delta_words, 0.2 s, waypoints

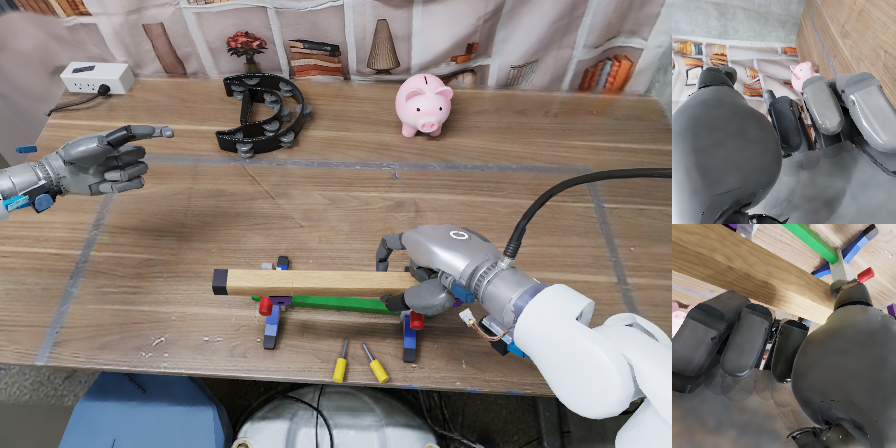R 66 558 255, -41 91 0, 1 1 -100, 26, tips -37 -147 233, -36 -183 234, -9 -140 134, 11 -142 126, 27 -153 114. L -260 496 466, 97 -25 0, 20 77 61, 38, tips -43 145 229, -41 192 229, -13 148 138, 9 151 137, 24 157 119. Camera 786, 0 85 53, 100 0 0

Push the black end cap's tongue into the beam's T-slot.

R left 21 down 3 away 23 tipaway 1 tipright 2 close 26t500500500i500500500l500500500 L right 1 tipaway 0 open 2t500501500i500499500
